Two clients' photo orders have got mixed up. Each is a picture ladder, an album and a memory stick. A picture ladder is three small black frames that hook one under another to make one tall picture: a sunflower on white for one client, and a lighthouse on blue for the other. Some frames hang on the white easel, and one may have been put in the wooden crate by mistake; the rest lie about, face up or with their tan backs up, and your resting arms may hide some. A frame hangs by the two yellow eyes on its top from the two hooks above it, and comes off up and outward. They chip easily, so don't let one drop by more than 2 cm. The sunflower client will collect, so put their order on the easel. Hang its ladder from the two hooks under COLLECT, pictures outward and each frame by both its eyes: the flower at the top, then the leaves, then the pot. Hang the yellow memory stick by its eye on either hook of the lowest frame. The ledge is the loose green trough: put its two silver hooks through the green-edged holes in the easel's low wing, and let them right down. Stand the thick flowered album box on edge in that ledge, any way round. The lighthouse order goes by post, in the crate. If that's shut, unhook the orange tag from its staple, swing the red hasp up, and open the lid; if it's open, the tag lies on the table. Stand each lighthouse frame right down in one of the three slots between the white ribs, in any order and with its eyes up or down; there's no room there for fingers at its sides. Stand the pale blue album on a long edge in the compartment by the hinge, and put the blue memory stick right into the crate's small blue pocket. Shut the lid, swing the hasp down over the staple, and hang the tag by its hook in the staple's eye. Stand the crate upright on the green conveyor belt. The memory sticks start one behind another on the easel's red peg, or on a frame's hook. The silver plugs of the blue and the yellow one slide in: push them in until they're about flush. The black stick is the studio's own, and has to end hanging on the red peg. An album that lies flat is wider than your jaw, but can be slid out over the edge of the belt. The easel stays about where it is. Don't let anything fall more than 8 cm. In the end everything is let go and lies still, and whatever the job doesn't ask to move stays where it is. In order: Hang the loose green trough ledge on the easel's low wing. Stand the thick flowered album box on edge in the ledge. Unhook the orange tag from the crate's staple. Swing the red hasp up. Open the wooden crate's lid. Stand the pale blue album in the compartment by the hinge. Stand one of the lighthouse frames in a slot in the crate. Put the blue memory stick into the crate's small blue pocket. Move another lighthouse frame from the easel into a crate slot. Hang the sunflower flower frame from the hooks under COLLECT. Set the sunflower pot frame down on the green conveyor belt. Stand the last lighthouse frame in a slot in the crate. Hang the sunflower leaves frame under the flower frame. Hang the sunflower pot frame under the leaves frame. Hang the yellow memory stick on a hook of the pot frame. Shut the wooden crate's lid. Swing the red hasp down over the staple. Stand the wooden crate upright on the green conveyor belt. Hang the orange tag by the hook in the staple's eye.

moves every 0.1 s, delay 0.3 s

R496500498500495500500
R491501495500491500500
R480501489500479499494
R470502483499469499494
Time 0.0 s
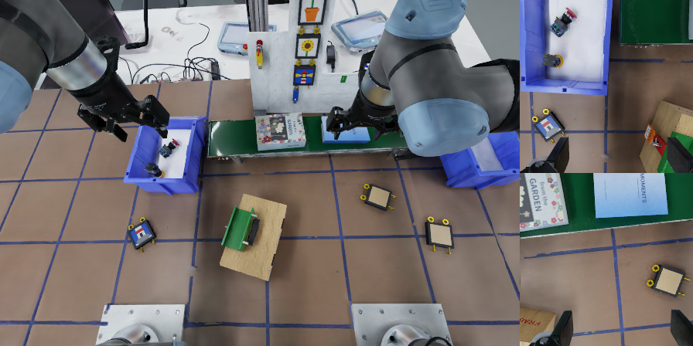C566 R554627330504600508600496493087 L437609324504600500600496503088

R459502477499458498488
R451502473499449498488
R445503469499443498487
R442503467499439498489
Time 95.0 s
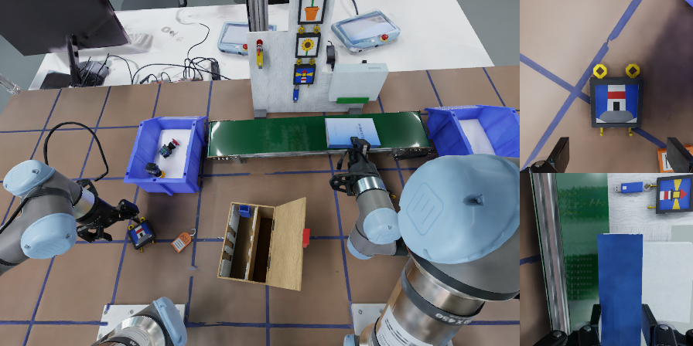C566 R568666351505537593501407537038 L391681288509599486582501557087

hold
R494496497498498498490
R488492494496496496490
R473482488490490491490
R460473482485485487490
R444463475479479482490
R431455468474475478490
R423450462471472476490
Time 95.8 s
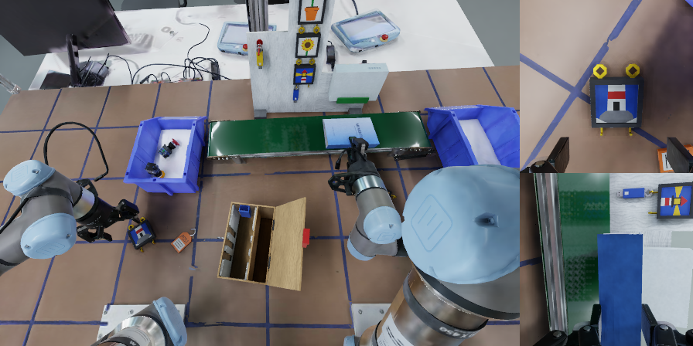C566 R565664350503540592496408540038 L391681288509599486582501557087

R419446458469470474490
R418446450468468472490
R417446442466466471490
R418450432465464469490
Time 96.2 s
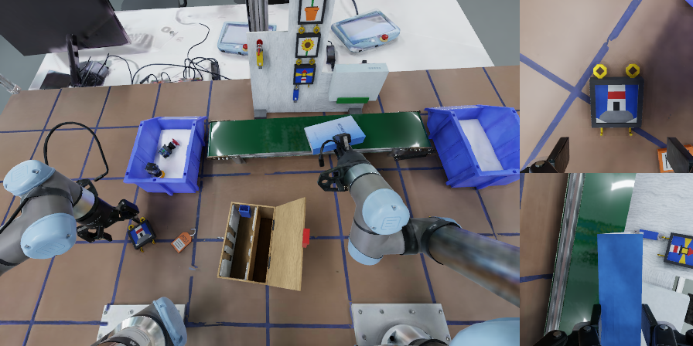C566 R550655345495557582474420554038 L391681288509599486582501557087

R420453423464463468490
R425459412463463468490
R430465405463463468490
R437473399464464469490
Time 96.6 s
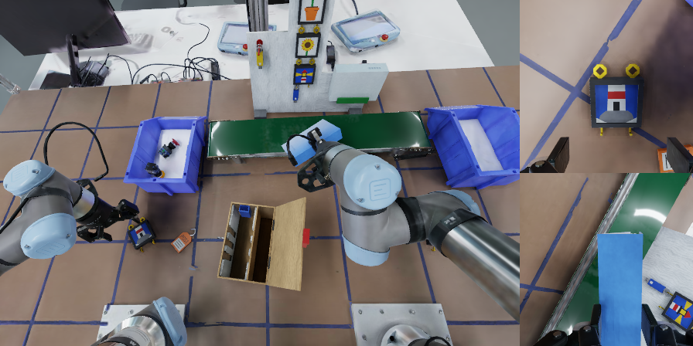C566 R532644335491578562445444562038 L391681288509599486582501557087

R444479396465465470490
R450486397467467471490
R454490398468468472490
R460492408472471475490
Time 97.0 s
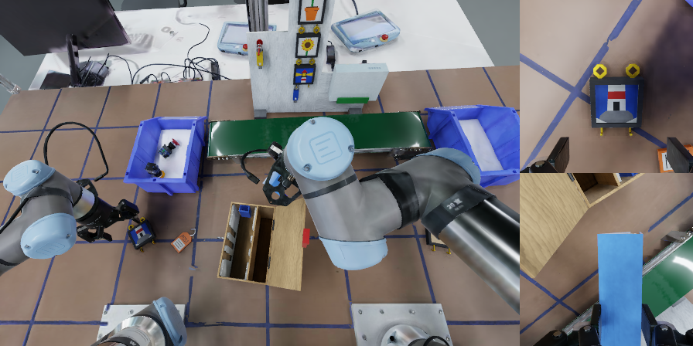C566 R514636314498594534418480553038 L391681288509599486582501557087

R465494418475475478490
R473501436480480483490
R480509452485485487490
R487517469490490491490
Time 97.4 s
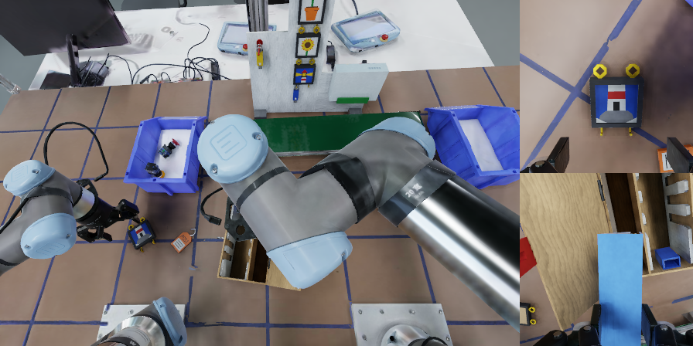C566 R502634290515599509405511530038 L391681288509599486582501557087

R492523482494494495490
R496520491497497497490
R498515496
R499510498
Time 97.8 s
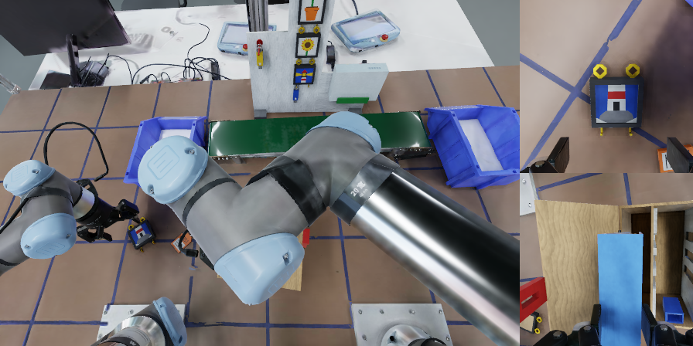C566 R496635277526597498404526514038 L391681288509599486582501557087

R500505499
R500503500
hold
hold
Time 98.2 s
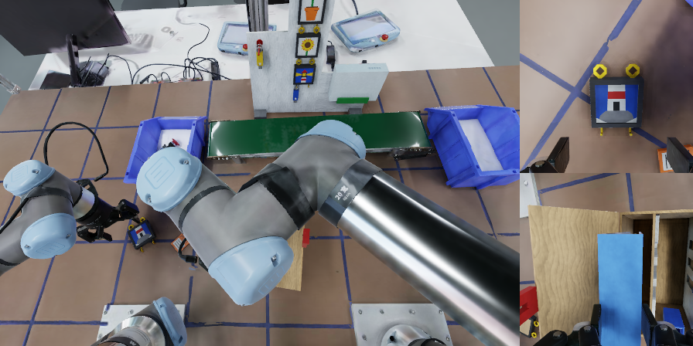C566 R495639276527596497405528512038 L391681288509599486582501557087

hold
hold
hold
hold
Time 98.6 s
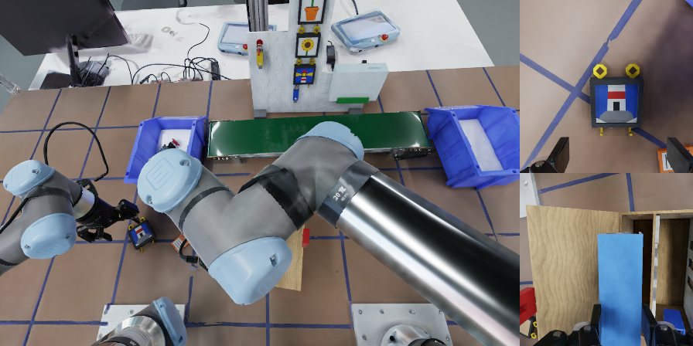C566 R495640276528596497405528512038 L391681288509599486582501557087

R500507500
R501515499
R501529499
R501541499
R501549500
R500554500
R501551500
R501546500
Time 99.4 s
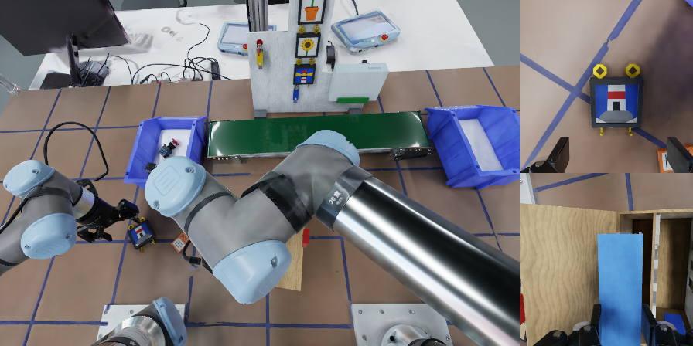C566 R495645276528596497405528512038 L391681288509599486582501557087

R501536500
R501529500
R500523500
R500519500
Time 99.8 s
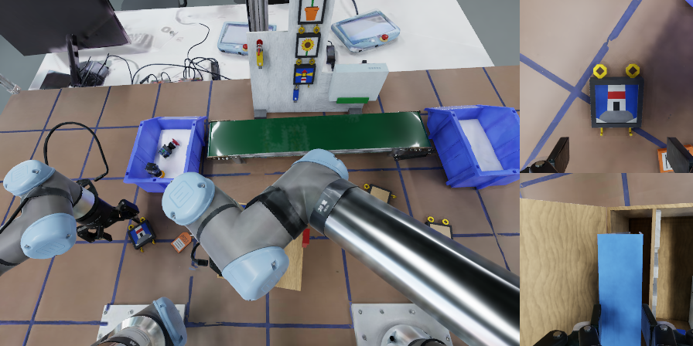C566 R495657276528596497405528512038 L391681288509599486582501557087

R500513500
R500509500
R500505500
R501503500
